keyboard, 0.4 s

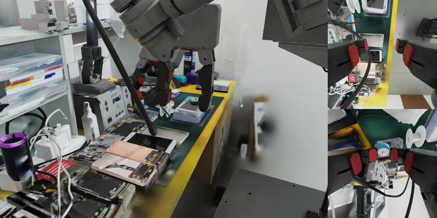R -90 386 965, -37 79 -49, 80 0 -60, 17. L 65 306 763, 1 100 0, 92 -1 -40, 106. Camera 438, 0 39 92, 100 0 0

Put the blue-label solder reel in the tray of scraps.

R> a1 f3 s6 z41 L> x1
